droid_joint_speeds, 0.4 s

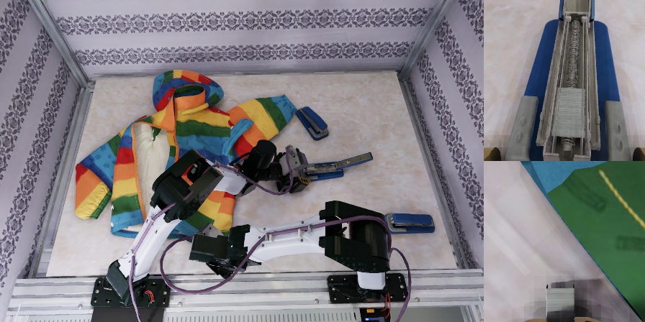R joints 81 108 67 -36 10 33, 81 65 13, 19 19 -96, 74 -67 1, 10. L joints -45 137 77 35 30 14, 340 -176 11, 16 -91 -38, -98 -18 1, 59. Camera -150 8 953, 49 1 -87, -2 -100 -1

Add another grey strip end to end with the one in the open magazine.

[-0.05, -0.37, -0.11, -0.34, 0.04, 0.37, 1.00, 0.00, 0.00, 0.00, 0.00, 0.00, 0.00, 0.53]
